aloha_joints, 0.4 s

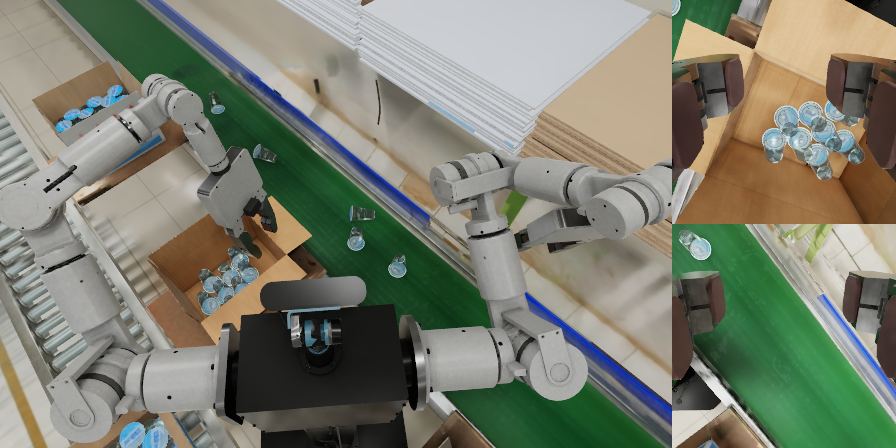R joints -145 -102 99 104 10 147 -158, 260 -511 439, 30 -1 -95, -3 -100 0, 101. L joints -46 72 25 -73 36 -93 -110, 389 152 345, -8 -17 -98, -87 49 -1, 77. Camera -196 -26 1313, 54 -2 -84, -7 -100 -2
[-0.794, 1.263, 0.442, -1.266, 0.634, -1.615, -1.919, 0.76, -2.523, -1.777, 1.727, 1.824, 0.177, 2.572, -2.755, 1.00]

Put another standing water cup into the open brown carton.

[-0.647, 1.567, 0.640, -1.005, 0.466, -1.352, -2.289, 0.76, -2.523, -1.777, 1.727, 1.824, 0.177, 2.572, -2.755, 1.00]
